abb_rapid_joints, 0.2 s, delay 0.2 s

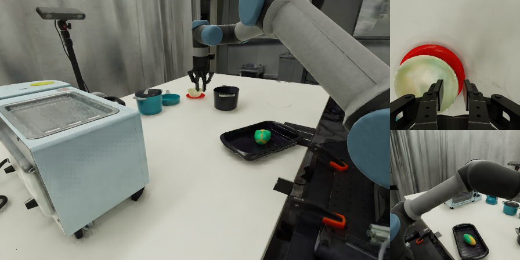R joints -215 -29 43 -104 -90 43, 777 -375 53, 0 0 -100, -98 -22 0, 25. Camera 187 496 348, 52 -72 -45, -82 -58 -3
MoveAbsJ [-214.7,-28.8,42.8,-104.0,-90.0,42.8], vmax, fine, tool0;
g_MoveTo 25.4;

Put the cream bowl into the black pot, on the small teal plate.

MoveAbsJ [-214.8,-28.2,43.5,-105.2,-90.0,42.8], vmax, fine, tool0;
g_MoveTo 25.2;
